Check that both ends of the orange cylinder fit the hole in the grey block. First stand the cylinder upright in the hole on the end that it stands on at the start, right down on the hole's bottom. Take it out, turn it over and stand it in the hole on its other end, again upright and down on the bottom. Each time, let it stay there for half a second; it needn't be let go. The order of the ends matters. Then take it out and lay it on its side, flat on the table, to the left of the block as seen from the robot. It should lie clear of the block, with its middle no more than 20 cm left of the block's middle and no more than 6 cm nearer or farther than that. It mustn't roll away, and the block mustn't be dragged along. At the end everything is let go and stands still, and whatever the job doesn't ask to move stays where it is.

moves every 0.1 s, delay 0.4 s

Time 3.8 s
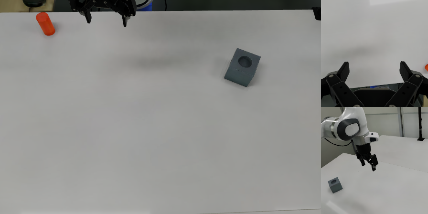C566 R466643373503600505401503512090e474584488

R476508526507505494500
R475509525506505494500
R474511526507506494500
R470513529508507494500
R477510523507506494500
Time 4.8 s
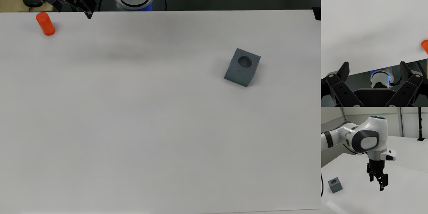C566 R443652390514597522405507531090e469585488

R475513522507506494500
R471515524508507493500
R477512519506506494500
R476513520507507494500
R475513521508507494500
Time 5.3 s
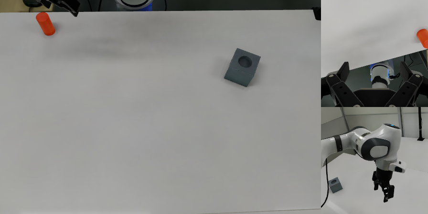C566 R432657398520594529408507539090e466586486

R472515523508508493500
R477511517506506494500
R476512517506506494500
R474512517507507494500
R471514520508508494500
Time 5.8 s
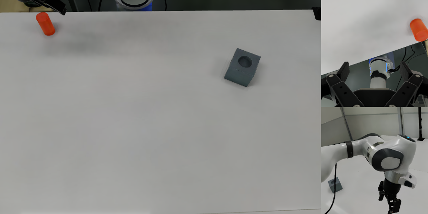C566 R421664407527589536413507548090e462587482

R476510514507506495500
R475513514507507494500
R474514515507507494500
R471518517508508494500
R476513513506507495500
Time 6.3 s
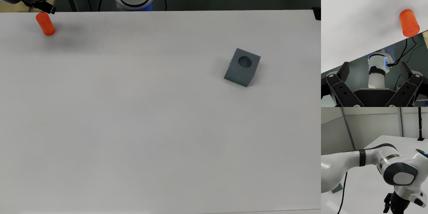C566 R410671416535584542418506557090e457590478

R477516513506507494500
R478519514507507494500
R477521515508508494500
R480518512506507495500
R485518508504505496500
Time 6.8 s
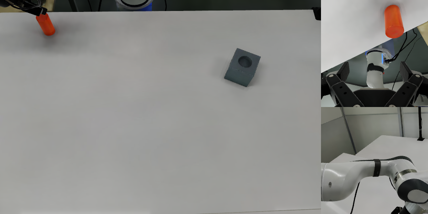C566 R401679423541579546423504563090e452594473

R490516505503504496500
R494514503502503497500
R494513502501503497500
R494511501500502498500
R494509500
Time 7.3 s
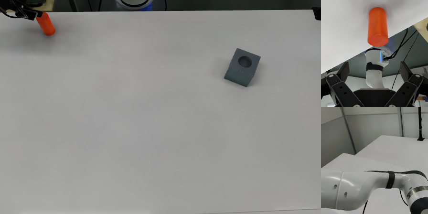C566 R395688429548573549428501569090e447599468

R495508500499502499500
R495508499
R495508500
R496509500499502499500
R497507500
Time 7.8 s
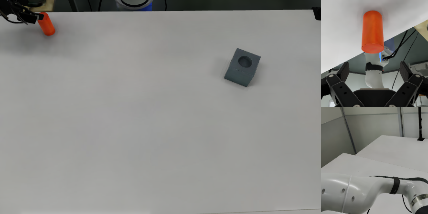C566 R394692432550571550429500570090e445602466

R497505499
R498503498498502499500
R498501498498502499500
R498500497497502499500
R498500497497502499500
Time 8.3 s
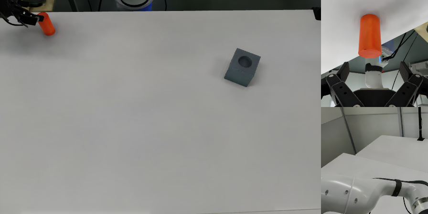C566 R393695432550570551429500570090e444603465

R498500498
R498500499
hold
hold
hold
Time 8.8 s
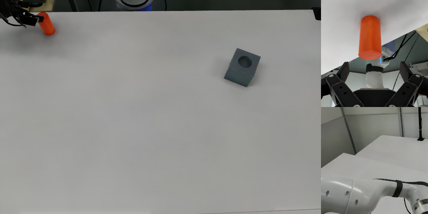C566 R393695432552570549430501572090e444603465

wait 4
R504510501
R507519503
R509526505
R510523506
R511521506
R510518505
R510516504
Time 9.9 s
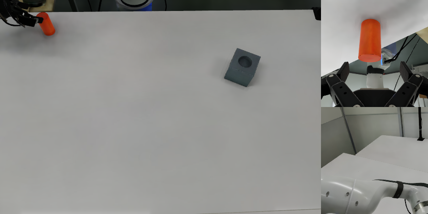C566 R393698432552571548431502572090e443603465

R510515504
R509514504
R509513504
R509513504
R509513504
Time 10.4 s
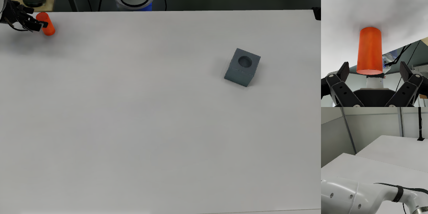C566 R394704433552571548431502572090e443604464

R508510504
R508507503
R507505503
R506504502
R506504502
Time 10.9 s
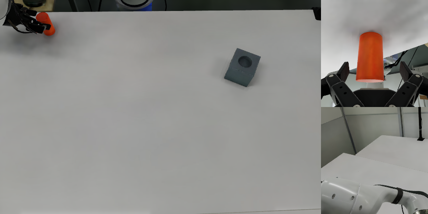C566 R395708434552571548431502572090e443604464

R506503502
R506503502
R504501502
R503499501
R501498501
R501497500
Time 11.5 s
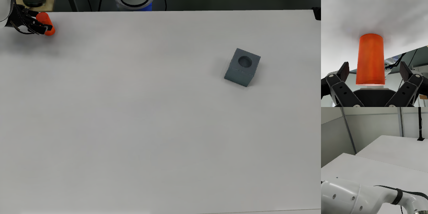C566 R397709434552571548430502572090e444604464

R500497500
R500498500
R500498501
R500499501
hold
hold
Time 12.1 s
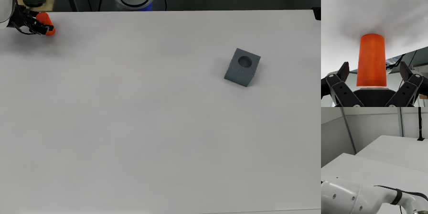C566 R397709434552571548430502572090e444604464

hold
R500501500501500500460
R500501500501500500460
R500501500501500500460
R499500500501499500460
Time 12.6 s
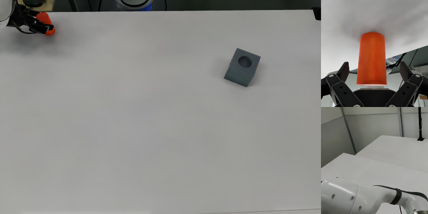C566 R397709434552571548430502572090e444603464

R499500501500499500460
R499500501500499500460
R498500501501499500460
R498500501501499500460
R498500501501499500460
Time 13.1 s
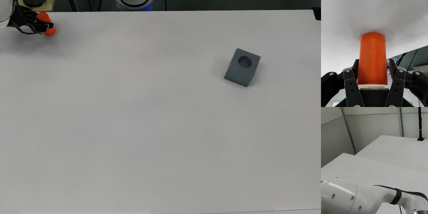C566 R398709434552571548431502572047e444603464

hold
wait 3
R503486500
R509471498
R527456493500502500490
R544445489500504501490
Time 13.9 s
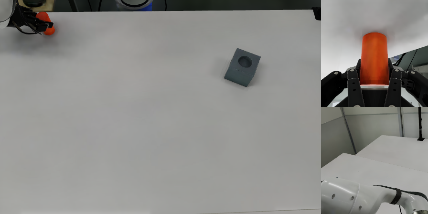C566 R397709434552571549430502572046e445603465

R553449488501505502490
R557458490500506502490
R557469493500507501490
R546480497500506499490
R546483496500507499490
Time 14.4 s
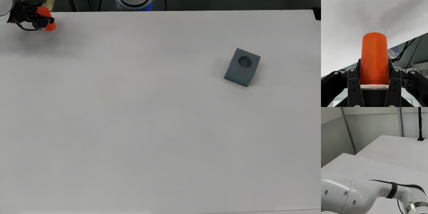C566 R404697431551570550431499572046e448599468

R549484494500508498490
R555483492500509498490
R547484493499507498490
R548484493499507499490
R550484493499508499490
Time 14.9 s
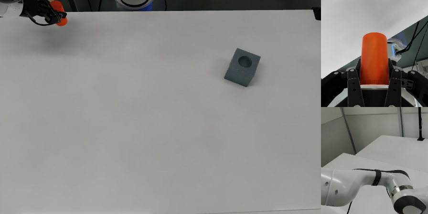C566 R419690429551570550434495575046e455592474

R555484492499509499490
R547487493499508499490
R548488493499507499490
R549489491499508499490
R554489489499509499490
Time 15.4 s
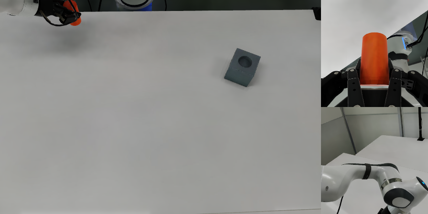C566 R434685425552570549438493578046e460589479

R545491491498508499490
R545492491498508499490
R547492491498508499490
R553491489499509499490
R545492491499508499490
